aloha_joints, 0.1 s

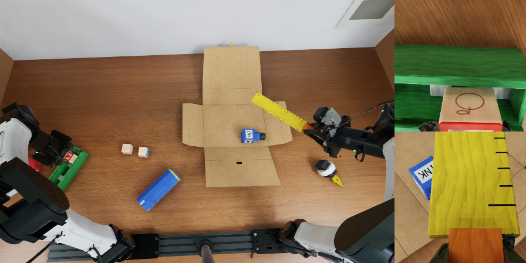R joints -38 89 68 -65 -52 -85, 300 -313 192, 52 59 -62, 76 -65 1, 20. L joints 35 111 83 -63 0 -27, 286 453 72, -2 -1 -100, 88 -47 -2, 30. Camera 68 20 797, 37 -1 -93, -4 -100 -1
[0.613, 1.934, 1.445, -1.102, -0.001, -0.463, 0.29, -0.664, 1.549, 1.186, -1.135, -0.908, -1.491, 0.20]

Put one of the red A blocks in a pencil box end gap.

[0.621, 1.929, 1.401, -1.036, -0.001, -0.464, 0.24, -0.664, 1.549, 1.186, -1.135, -0.908, -1.491, 0.16]
